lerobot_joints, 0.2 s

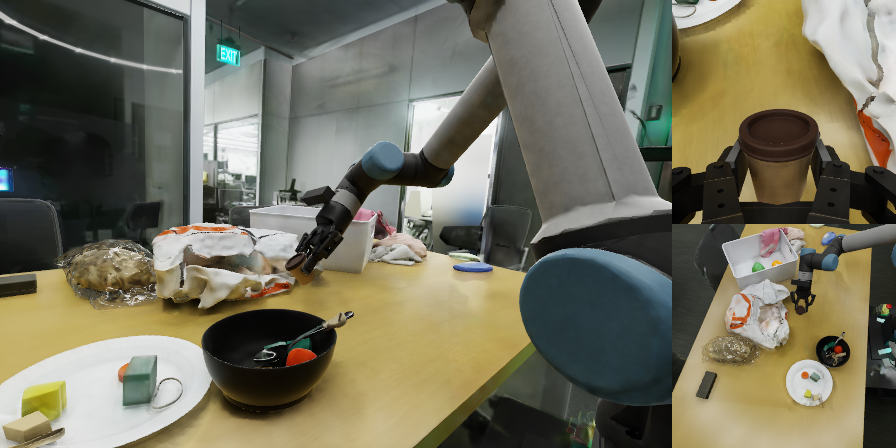R joints -210 -64 103 -106 -53 -108, 581 -13 86, 3 68 -73, 94 -26 -20, 41. Camera 103 481 271, 62 -77 -13, -77 -63 7
{"j1.pos": -210.4, "j2.pos": -63.6, "j3.pos": 102.8, "j4.pos": -106.0, "j5.pos": -52.8, "j6.pos": -108.3, "grip.pos": 49}

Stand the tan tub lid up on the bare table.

{"j1.pos": -222.1, "j2.pos": -62.5, "j3.pos": 110.6, "j4.pos": -96.2, "j5.pos": -43.1, "j6.pos": -130.6, "grip.pos": 1}
